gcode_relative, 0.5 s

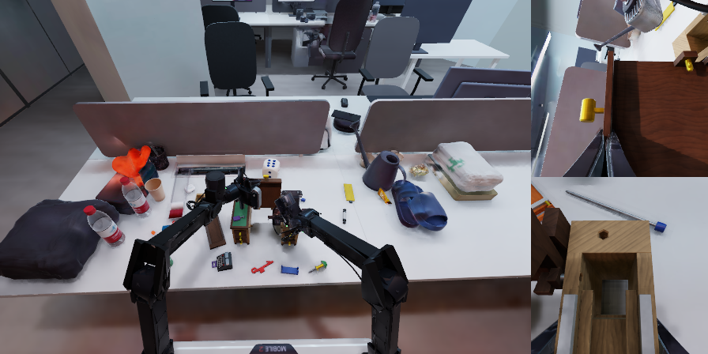R 458 -82 110, 65 -3 -76, -3 -100 1, 62. L 523 41 235, 58 -79 -19, -29 1 -96, 6. Camera -57 29 865, 69 -2 -72, -2 -100 1

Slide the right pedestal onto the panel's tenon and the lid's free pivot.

T1 G91 G1 X-0.7 Y-1.7 Z-0.1 A-0.5 B-0.1 C-0.8 S21.5
T2 G91 G1 X0.0 Y0.0 Z0.0 A0.0 B0.0 C0.0 S0.0
